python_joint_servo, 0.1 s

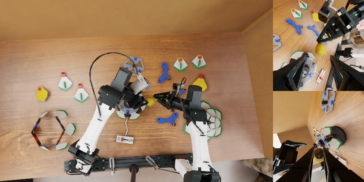R joints -6 89 64 -37 -56 45, 350 -147 200, 36 80 -48, -38 -34 -86, 21. L joints -31 121 125 -76 40 19, 349 -71 243, -9 -67 -74, -80 -40 46, 61. Camera 271 -28 1115, 12 -2 -99, -4 -100 1
right.servo_j([-0.099, 1.554, 1.116, -0.654, -0.985, 0.786])
right.gripper.move(0.021)
left.servo_j([-0.533, 2.103, 2.185, -1.327, 0.690, 0.336])
left.gripper.move(0.061)

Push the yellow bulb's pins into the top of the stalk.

right.gripper.move(0.000)
left.servo_j([-0.545, 2.116, 2.149, -1.313, 0.715, 0.332])
